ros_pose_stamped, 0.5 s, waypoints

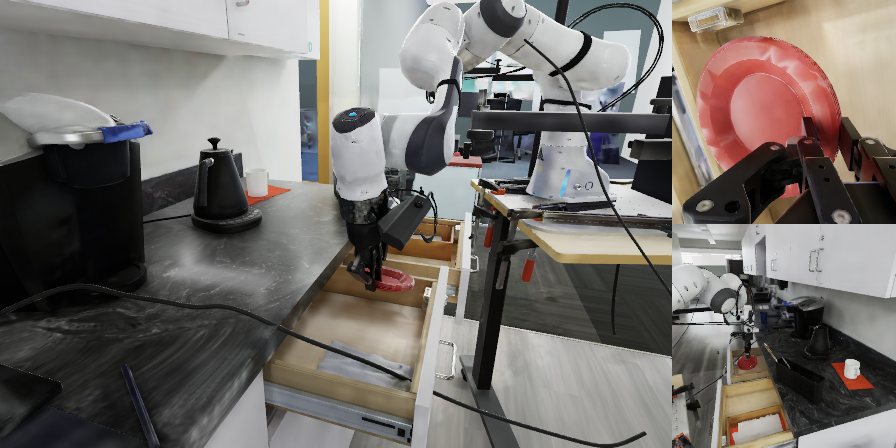R 522 394 177, -13 -23 -96, 48 84 -26, 21. Camera 562 1082 553, 5 -94 -34, -100 -5 0
pose: {position: {x: 0.5223, y: 0.3942, z: 0.1769}, orientation: {x: -0.254, y: -0.958, z: 0.129, w: 0.034}}
gripper: {position: 0.0214}

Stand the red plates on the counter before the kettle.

pose: {position: {x: 0.5361, y: 0.3445, z: 0.2494}, orientation: {x: -0.194, y: -0.970, z: 0.144, w: 0.018}}
gripper: {position: 0.0000}
